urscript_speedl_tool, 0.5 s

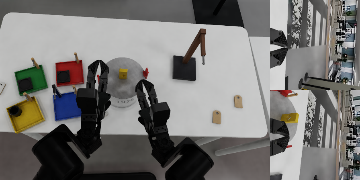R 91 732 309, -18 29 94, 98 1 19, 0. L -61 654 338, 2 19 98, 100 0 -2, 0. Camera 962, 8 93 36, 100 -8 0

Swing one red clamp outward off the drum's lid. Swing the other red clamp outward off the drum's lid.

speedl(in_tool([-0.058, 0.005, 0.107, 0.00, -0.11, -0.02]), a=5) # right
rq_move(255) # right
speedl(in_tool([-0.137, 0.029, -0.031, -0.04, -0.19, 0.01]), a=5) # left
rq_move(255) # left
